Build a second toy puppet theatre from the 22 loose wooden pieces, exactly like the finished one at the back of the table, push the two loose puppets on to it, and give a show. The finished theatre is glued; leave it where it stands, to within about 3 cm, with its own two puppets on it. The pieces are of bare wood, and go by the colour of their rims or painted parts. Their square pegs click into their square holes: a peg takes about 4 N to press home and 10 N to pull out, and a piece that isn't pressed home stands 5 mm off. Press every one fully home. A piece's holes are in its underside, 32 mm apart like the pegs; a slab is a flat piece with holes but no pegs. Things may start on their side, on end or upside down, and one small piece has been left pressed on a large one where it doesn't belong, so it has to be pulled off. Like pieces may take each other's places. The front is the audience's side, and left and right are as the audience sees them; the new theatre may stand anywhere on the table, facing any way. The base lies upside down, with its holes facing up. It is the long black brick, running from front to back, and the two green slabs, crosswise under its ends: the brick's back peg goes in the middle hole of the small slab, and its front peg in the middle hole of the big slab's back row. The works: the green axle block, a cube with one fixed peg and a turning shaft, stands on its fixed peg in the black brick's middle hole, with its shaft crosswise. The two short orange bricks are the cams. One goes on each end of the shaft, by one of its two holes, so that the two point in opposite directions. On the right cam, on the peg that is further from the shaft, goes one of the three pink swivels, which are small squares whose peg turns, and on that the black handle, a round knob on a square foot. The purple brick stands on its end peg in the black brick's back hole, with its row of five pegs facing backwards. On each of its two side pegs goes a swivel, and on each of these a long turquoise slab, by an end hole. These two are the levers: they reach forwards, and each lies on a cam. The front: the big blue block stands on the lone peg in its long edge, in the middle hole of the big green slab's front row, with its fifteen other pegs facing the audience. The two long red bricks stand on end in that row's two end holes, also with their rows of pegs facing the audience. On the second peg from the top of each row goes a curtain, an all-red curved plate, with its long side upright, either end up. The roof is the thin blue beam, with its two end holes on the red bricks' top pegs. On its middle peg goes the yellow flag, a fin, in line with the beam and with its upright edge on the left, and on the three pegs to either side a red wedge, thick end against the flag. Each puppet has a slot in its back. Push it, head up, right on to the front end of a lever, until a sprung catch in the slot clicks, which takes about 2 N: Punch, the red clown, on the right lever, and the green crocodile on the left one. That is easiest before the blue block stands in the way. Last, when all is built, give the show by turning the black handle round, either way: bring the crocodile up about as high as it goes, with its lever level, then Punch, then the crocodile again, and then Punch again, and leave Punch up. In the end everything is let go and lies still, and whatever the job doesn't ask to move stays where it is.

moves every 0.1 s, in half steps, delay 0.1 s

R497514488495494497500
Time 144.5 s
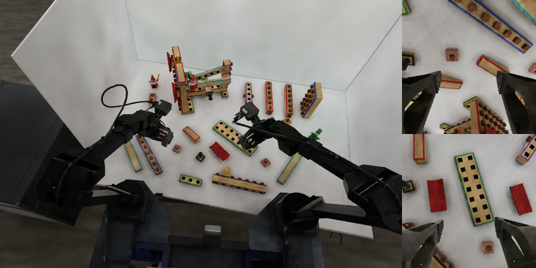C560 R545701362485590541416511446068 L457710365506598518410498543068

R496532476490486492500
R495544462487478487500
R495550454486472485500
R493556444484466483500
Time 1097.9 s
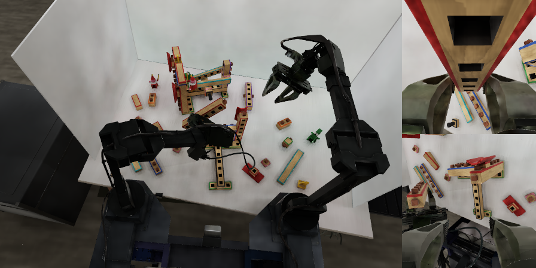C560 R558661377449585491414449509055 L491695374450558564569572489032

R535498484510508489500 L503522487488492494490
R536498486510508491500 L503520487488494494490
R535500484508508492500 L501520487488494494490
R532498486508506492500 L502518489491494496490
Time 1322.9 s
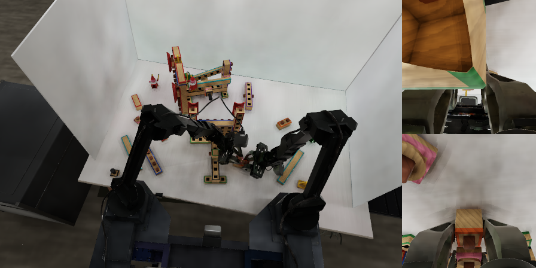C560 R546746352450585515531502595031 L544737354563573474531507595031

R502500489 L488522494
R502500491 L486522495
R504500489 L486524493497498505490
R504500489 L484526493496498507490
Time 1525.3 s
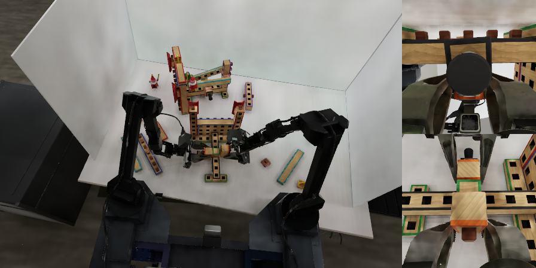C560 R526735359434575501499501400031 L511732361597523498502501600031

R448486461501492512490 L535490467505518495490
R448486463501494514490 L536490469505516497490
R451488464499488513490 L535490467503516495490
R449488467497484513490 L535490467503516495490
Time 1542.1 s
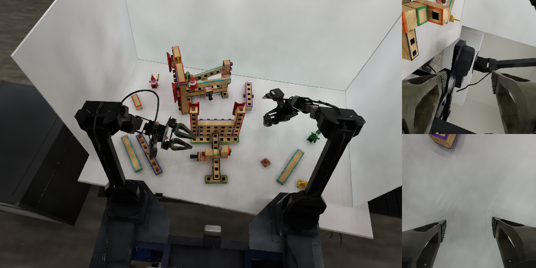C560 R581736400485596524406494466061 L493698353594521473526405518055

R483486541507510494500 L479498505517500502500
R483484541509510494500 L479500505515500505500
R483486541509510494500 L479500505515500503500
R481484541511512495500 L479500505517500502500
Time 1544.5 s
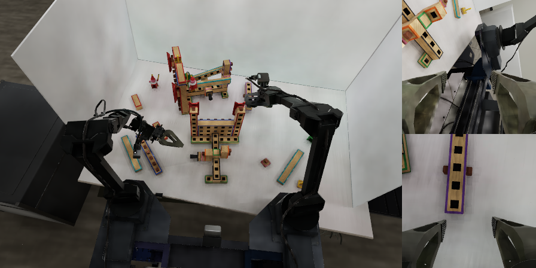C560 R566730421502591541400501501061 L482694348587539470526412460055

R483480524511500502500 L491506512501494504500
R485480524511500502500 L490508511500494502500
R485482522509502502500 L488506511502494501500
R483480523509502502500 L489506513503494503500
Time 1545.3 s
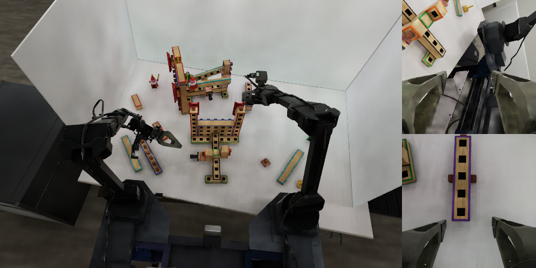C560 R563728424502589545400500505061 L480694347586542470526415454055

R483478523511500502500 L489508513502494501500
R485478522509500502500 L492508510499494502500
R488482519508498500500 L493508512497492503500
R490482517506498501500 L493506512497492503500
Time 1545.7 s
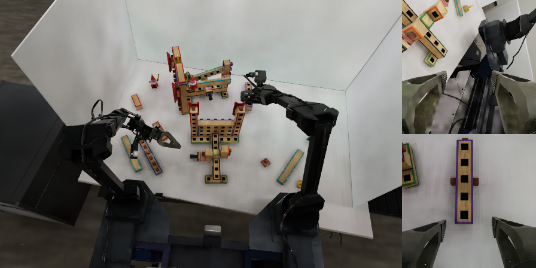C560 R562728425503589546400500506061 L479694347585543471526416452055

R490480517506498501500 L493506514497492503500
R491484514506498501500 L493508514497492503500
R489482515506498501500 L495508514497492503500
R491482514507498503500 L495506514497492503500
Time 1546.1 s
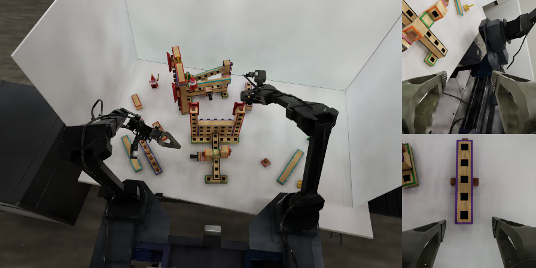C560 R562728425503589546400500506061 L479694347585543471526416451055

R489484515507498503500 L495506514497492503500
R489484515506498501500 L495508514494492501500
R491482514508498500500 L493508514494492501500
R489482515506498501500 L493508514494492501500
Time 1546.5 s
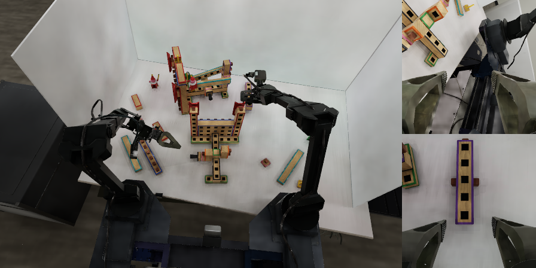C560 R562728425503589546400500506061 L479694347585544471526417451055

R493484514506498501500 L493508516497490503500
R493486512506498501500 L493508514494490501500
R491484512506498501500 L495508514494492501500
R493484514506498501500 L495508515497492503500
R489482513507498503500 L495506514494492501500
R489482515507498503500 L495508514496492501500
R491482514506498501500 L495508514496492501500
R493484514506498501500 L495506514494492501500
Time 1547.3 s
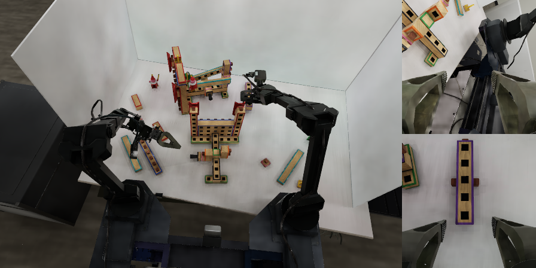C560 R562728425503589546400500506061 L479694347585543471526417451055

R489482515506498501500 L495508514495492503500
R489482515506496501500 L495508514494492501500
R491482514506498501500 L495508515497492503500
R493482514506498501500 L495508514495492503500
R491482514508498500500 L495508514494492501500
R493482516508498500500 L495508514494492501500
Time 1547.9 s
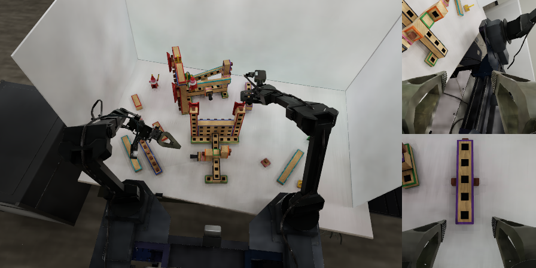C560 R562728425503589546400500506061 L479694347585544471526417451055

R491482514506498501500 L495506514496492501500
R488492519507498503500 L489506513503494503500
R488504527507500503500 L482506510509498504500
R484504537511500502500 L477506507516500507500
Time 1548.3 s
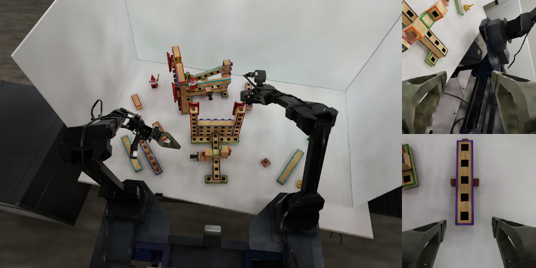C560 R562729426503589546400500506061 L479694347585544471526418449055

R484504537511500502500 L475506508518500506500
R483498531511498502500 L470508505523504509500
R487488524509498502500 L464508504527506510500
R486482520507498503500 L472508504521504510500
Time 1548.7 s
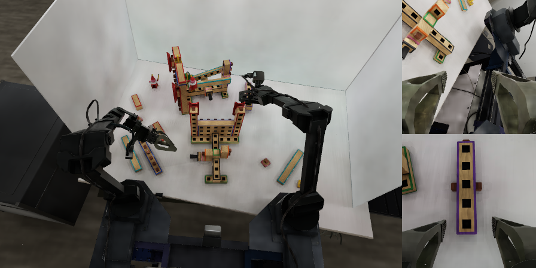C560 R561732429503588547400499508061 L475694345581551472524427436055

R490480517506498501500 L470510505521504510500
R491480516506498501500 L466510504526506513500
R489482515508498500500 L468508505521504510500
R491482514506498501500 L467508508521504511500
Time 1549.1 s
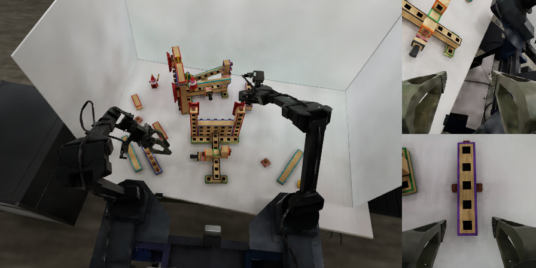C560 R561732429503588548400499508061 L471694344577559475521440423055

R489482515506498501500 L464508506524506513500
R489482515506498501500 L469508507521504511500
R491482514506498501500 L467504510521506511500
R489480515509496502500 L464502514526508513500
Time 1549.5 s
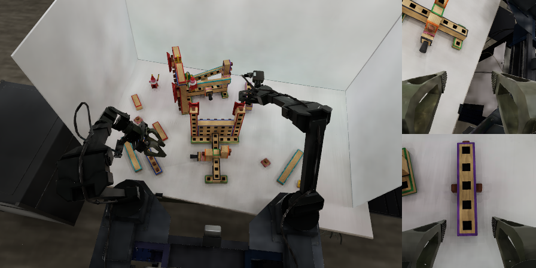C560 R561732429503588548400499508061 L466694343571567479518454413055

R489482513506498501500 L469500516521504511500
R491480514506498501500 L470494521521506510500
R491482514506498501500 L469486526523508511500
R489480515507498503500 L469484528521508511500
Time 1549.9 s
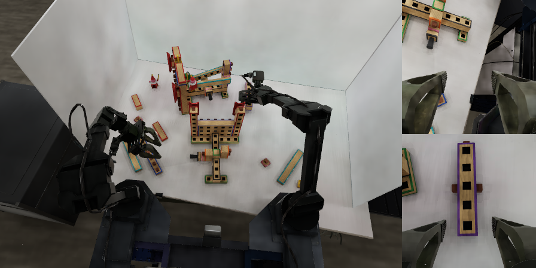C560 R561732429503588548400499508061 L462694342566573483512467406055

R491482514506498501500 L472480531521506510500
R491480514506498501500 L477476532518506506500
R489480515508496500500 L478472536518506506500
R489482515506498501500 L477470534518508506500
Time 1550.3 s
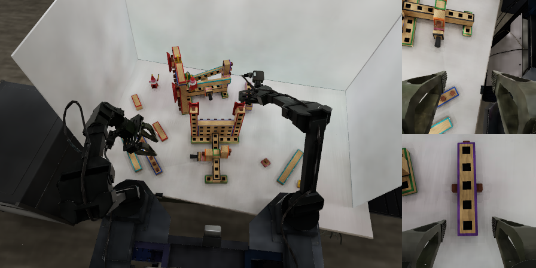C560 R561732429503588548400499508061 L459690344561578486504479402055

R489480515507498503500 L480470536517508504500
R489482513507498503500 L483468535515506505500
R491482514506498501500 L485468534514506505500
R489482513506496501500 L487468534513508503500
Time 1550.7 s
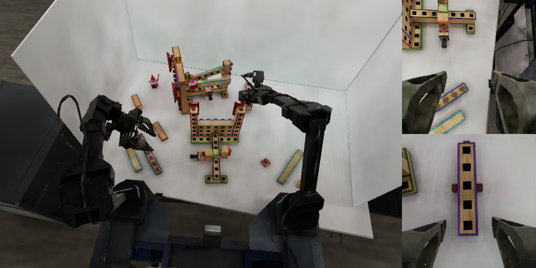C560 R560732429503588548400499508061 L457685347558580488496488401055

R491482514506496501500 L488466536515508503500
R493482514506498501500 L488468536513508503500
R493484514506498501500 L488470536514510505500
R491480514508498500500 L488470536514510505500
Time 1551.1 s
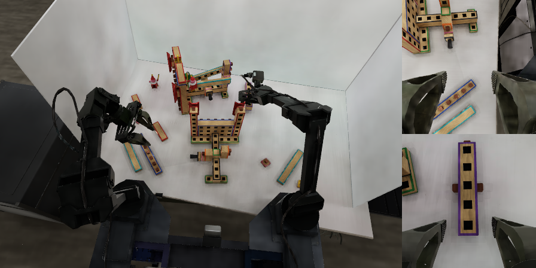C560 R560732429503588547400499508061 L456680349556582490488496401055

R491480516508496500500 L486470536515510505500
R491480514508496500500 L487476534511508504500
R493484512506498501500 L485478534514510505500
R493482512506498501500 L482478539518514506500
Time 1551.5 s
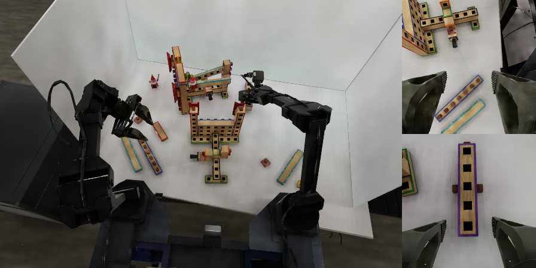C560 R560732430503588548400499508061 L455675352553584491479503402055

R491482512506498501500 L480478539518516508500
R491484512506498501500 L473486543521518511500
R493482512506498501500 L469496542522520515500
R489484513507498503500 L470500540520514514500
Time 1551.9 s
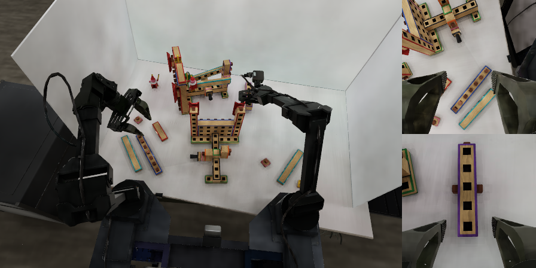C560 R561732430503588548400499508061 L452672355548588493465512407055

R493484512506498501500 L472504537517512512500
R490484511 L469512534516514515500
R493484512 L465516537518514514500
R491482512 L472512531513508511500
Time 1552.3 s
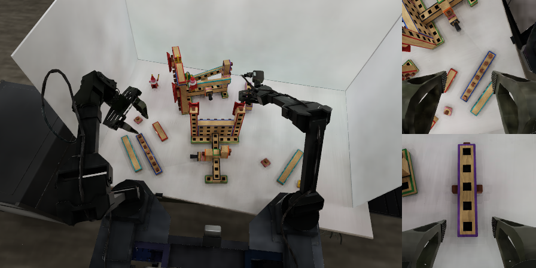C560 R561732430503588548400500507061 L448674357540591496452517414055

R491482512507498503500 L472514529511506510500
R492484510 L468518528511510512500
R490482511506498501500 L466522529511512514500
R490484511 L471520523509508512500
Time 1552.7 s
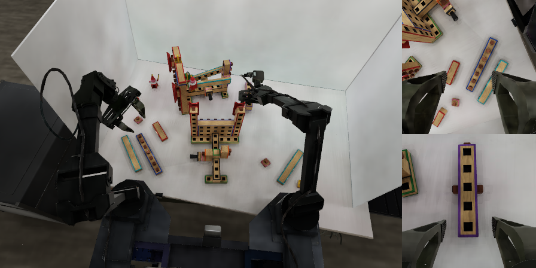C560 R560732430503587548400499508061 L444675360534594500443520420055

R493482512506498501500 L469522524509508512500
R492484510 L467524524509510514500
R492484510 L464524523512512516500
R491482512504498501500 L468520522509510512500
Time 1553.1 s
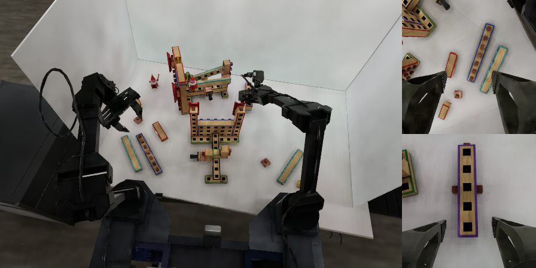C560 R561732430503587548400499508061 L440678361526596502434520427055

R493484512 L468518522509510512500
R493482512506498501500 L466518522509512514500
R491484512506498501500 L462520523510516518500
R491480514507498503500 L470516519509510512500
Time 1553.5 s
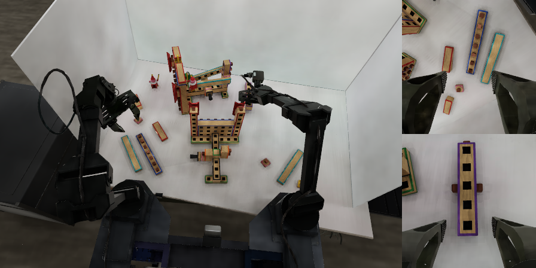C560 R561732429503588548400499508061 L436681363519598504425517436055

R489480515507498503500 L470514519509510512500
R491480514506498501500 L466514520509514514500
R493482514506498501500 L464514521510516516500
R491482514508498500500 L470512519507510513500
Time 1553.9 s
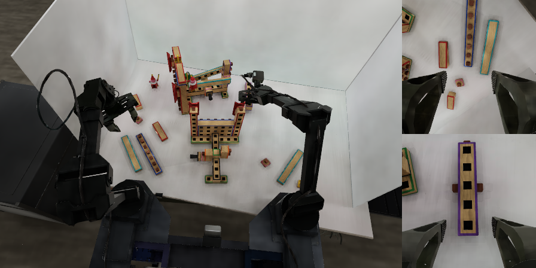C560 R560732429503588547400499508061 L432683364512599507417514445055

R491482514508498500500 L472510519507508511500
R491482514506498501500 L470510519507510513500
R492486510 L471512517507510513500
R491484512506496501500 L471510517507510513500
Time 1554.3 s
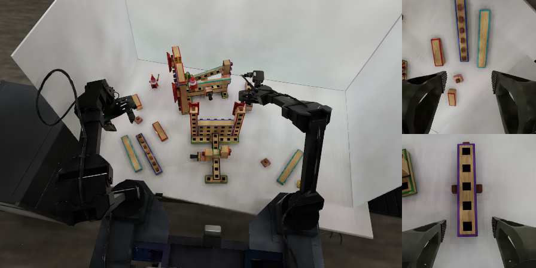C560 R561732430503588548400499508061 L428685364506599509412509454055

R491480514506496501500 L474510519507508511500
R491482514507498503500 L475508518506508509500
R491482512506498501500 L477506518506506509500
R493484512506498501500 L479504517506506507500
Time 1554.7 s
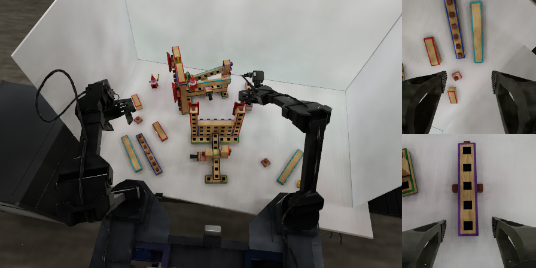C560 R560732429503588548400499508061 L425686365501599510408505461055

R493482512506498501500 L479506517504506507500
R491480514506498501500 L479504517506504507500
R491482514506498501500 L477504516506504507500
R489482513506498501500 L479506517504504507500
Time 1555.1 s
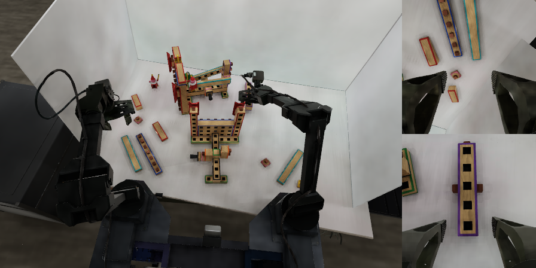C560 R560732429503588548400499508061 L424687366498599511406502467055

R489482513507498503500 L479504517506502507500
R491482514506498501500 L479506517506502507500
R491480514506498501500 L477504516504504507500
R491480514506498501500 L479504515504506507500
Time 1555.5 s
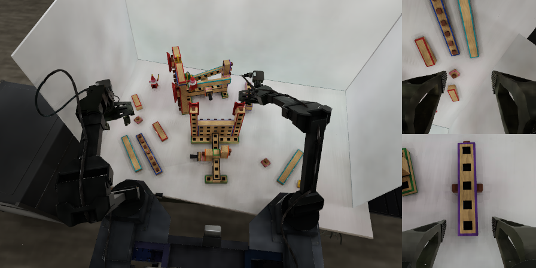C560 R561732429503588548400499508061 L422688366495599512404499471055

R491482514506498501500 L477504518504506507500
R491482514506496501500 L479506515504504507500
R489482515509496502500 L485506514
R489482515507498503500 L487502515
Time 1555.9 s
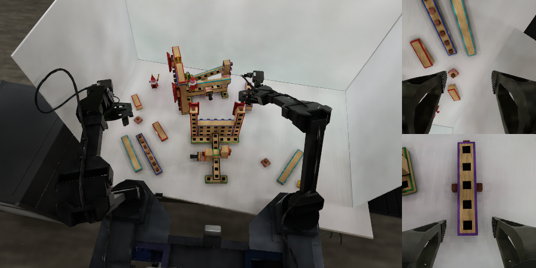C560 R560732429503588547400499508061 L420688366492599513403495477055

R491482514506498501500 L489502513
R494482512506498501500 L491502514
R491482514506498501500 L489502515504496499500
R491480514506498501500 L489502515
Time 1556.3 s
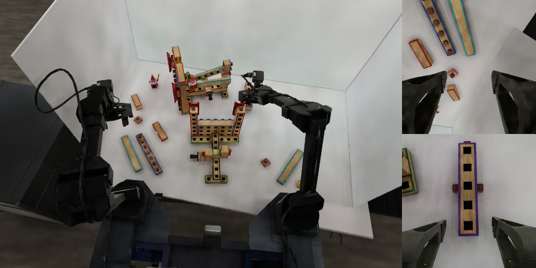C560 R560732429503588548400499508061 L420688366491599513403494477055

R491482514506498501500 L489502513504496501500
R493482514506498501500 L489502515504494501500
R493482514508498500500 L487500515504494501500
R493482514508498500500 L489500515504494499500
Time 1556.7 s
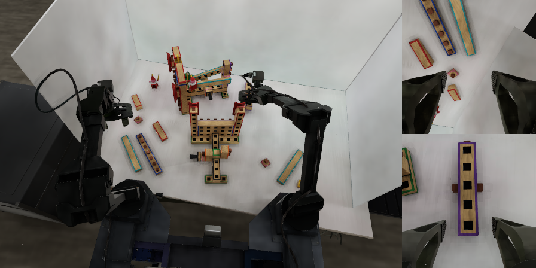C560 R560732429503588548400499508061 L420688366491599513403495478055

R489482515506498501500 L489500513504494499500
R489482513506498501500 L489500515504494501500
R491482512507498503500 L489500515504494501500
R491482512507498503500 L489500513504494501500
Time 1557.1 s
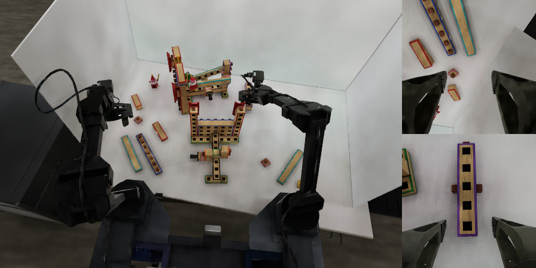C560 R561732430503588548400499508061 L420688366492599514403495478055

R491482512506498501500 L489500515504494501500
R493482514506496501500 L489500515504494499500
R491482512506496501500 L489500515504494499500
R493482512506498501500 L491500514
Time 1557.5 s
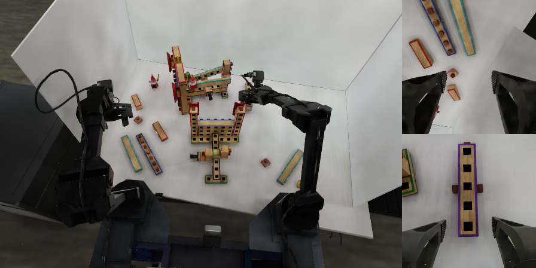C560 R560732430503588548400499508061 L420688366492599514403495478055

R493482514506498501500 L489502513502494501500
R493484512506498501500 L489502513
R493482512506498501500 L490500517
R491482512506498501500 L491500514504496499500
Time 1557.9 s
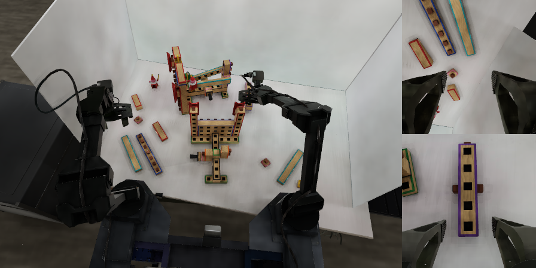C560 R560732430503588548400499507061 L420688366491599514403494478055

R493482512506498501500 L489500515504494499500
R491484512506498501500 L491504514502494500500
R491482512507498503500 L489500515502494501500
R491482512507498503500 L489500515
R491482512506498501500 L489502515
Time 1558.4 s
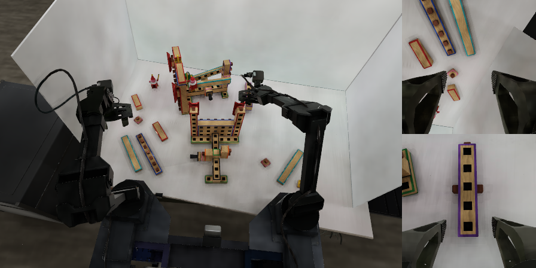C560 R560732430503588548400499508061 L420688366491599513403494478055

R494482512 L489500515504496499500
R494484510 L491502516
R491484512506498501500 L491500516504496499500
R493484512 L489500515504494501500
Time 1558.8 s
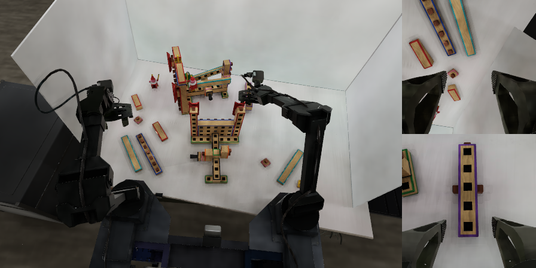C560 R560732430503588548400499507061 L420688366492599514403495478055

R491482512507498503500 L487502515504494501500
R489490521 L489502515
R484500530504500501500 L489502515
R488506536 L491502514
R492510535506500501500 L489502515
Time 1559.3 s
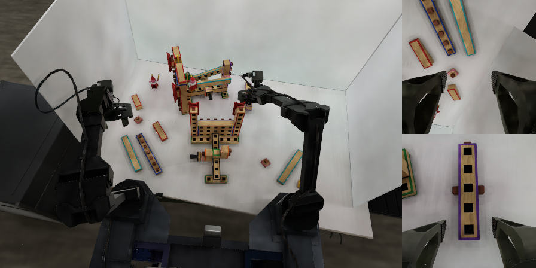C560 R560734431503588548400499508061 L420688366491599514403495478055

R494512534507500503500 L489500515502494501500
R496508536509500502500 L491500514
R497498531509500502500 L489502513504494499500
R501494529509500502500 L491500514504496499500
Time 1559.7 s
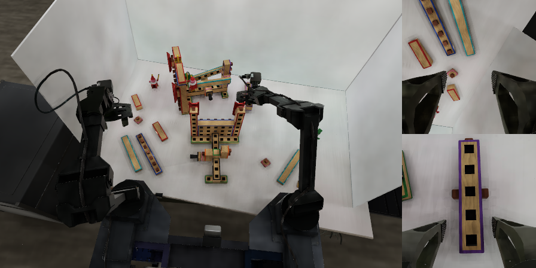C560 R560740434503588547400499508061 L420688366491599514403494478055

R502494526508500500500 L491500516
R502492528508500500500 L489502515504494499500
R505492530508500500500 L489500515504494501500
R502486526509500502500 L490498517
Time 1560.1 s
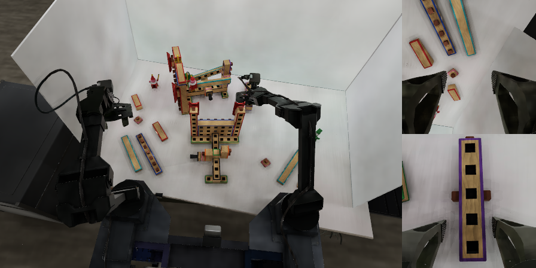C560 R559742436503588548400499508061 L420688366492599514403495478055

R506488525509500502500 L489500515
R506490527509500502500 L490500517504496499500
R504488524506500501500 L491502514
R503482522506500501500 L491500514504494499500
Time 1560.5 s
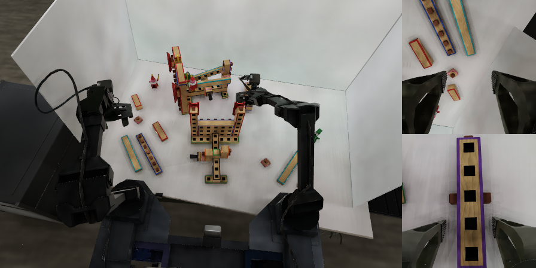C560 R560744437503588548400499509061 L420688366491599514403495478055

R501478520506498501500 L489500515504494501500
R502478518506500501500 L489502515502494501500
R500476518508500500500 L489500513502494501500
R503478520508500500500 L491500514504494499500
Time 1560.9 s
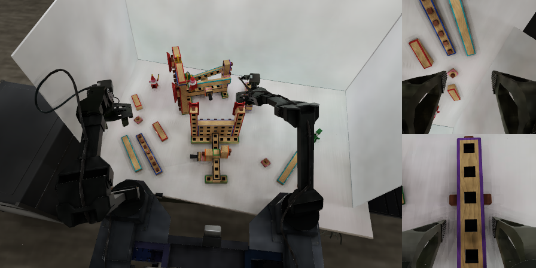C560 R560744437503588548400499508061 L420688366491599514403494478055

R502478518509500502500 L489500515504494499500
R502480516507500503500 L489502513502494500500
R502478518506500501500 L489500515504494501500
R502478516506500501500 L489500515504494501500
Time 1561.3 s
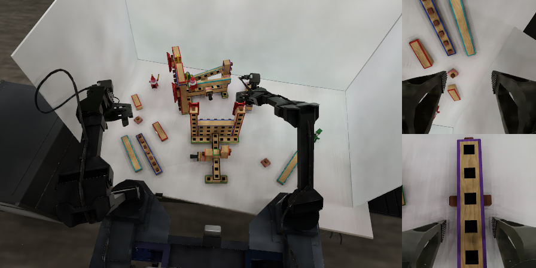C560 R560744437503588548400499508061 L420688366491599514403495478055

R504478518506500501500 L489500515504494501500
R502480516506500501500 L491502514504494499500
R502478518508500500500 L489500515504494499500
R504478518508500500500 L489500515504494499500
R500476518508500500500 L489500515
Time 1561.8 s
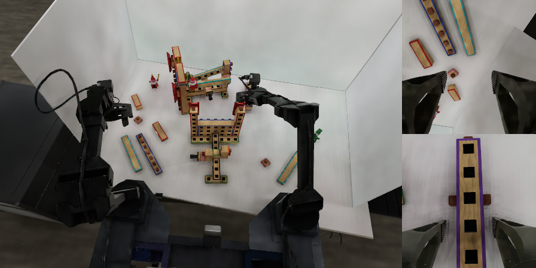C560 R560744437503588548400499508061 L420688366492599514403495478055

R502480518507500503500 L489502515
R499480515507500503500 L489500515502496501500
R502480516506500501500 L489500515504494501500
R502482516506500501500 L489500515504494501500
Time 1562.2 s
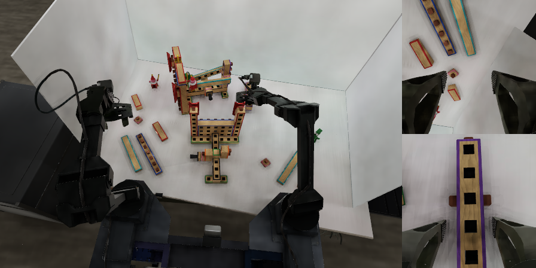C560 R560744437503588548400499508061 L420688366492599514403495478055

R502476518508500500500 L489500515
R502480516506500501500 L489500515
R500480516506500501500 L489500515
R502478518506500501500 L489500515504494501500
